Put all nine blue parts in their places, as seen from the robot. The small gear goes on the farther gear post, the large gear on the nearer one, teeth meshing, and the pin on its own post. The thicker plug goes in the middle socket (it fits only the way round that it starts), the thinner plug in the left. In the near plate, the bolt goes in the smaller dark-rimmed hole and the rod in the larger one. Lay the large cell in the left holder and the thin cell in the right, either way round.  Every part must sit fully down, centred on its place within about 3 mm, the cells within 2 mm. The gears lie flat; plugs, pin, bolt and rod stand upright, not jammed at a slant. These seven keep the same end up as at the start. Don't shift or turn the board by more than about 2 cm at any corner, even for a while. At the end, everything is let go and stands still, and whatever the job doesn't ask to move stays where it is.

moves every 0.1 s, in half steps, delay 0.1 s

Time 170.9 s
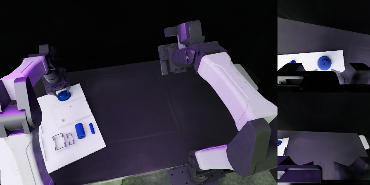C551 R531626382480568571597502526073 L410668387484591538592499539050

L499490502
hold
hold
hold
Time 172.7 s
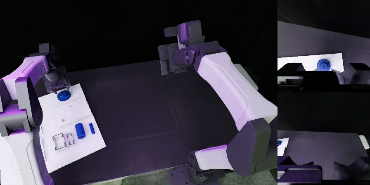C551 R531626382480568571597502526073 L409669390484590541592499540050

L495538503
L496538501
L496536501
L496534501
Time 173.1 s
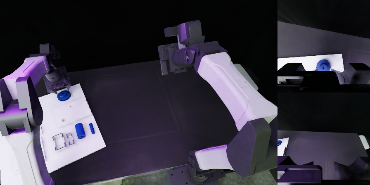C551 R531626382480568571597502526073 L409671390484590540592499540050

L497522497
L497510497
hold
hold
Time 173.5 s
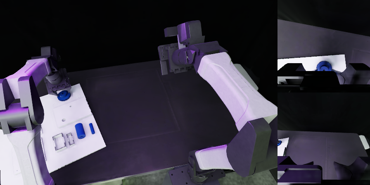C551 R531626382480568571597502526073 L408674391484591539592500540050

L501500496
L502500494
L501500496
hold
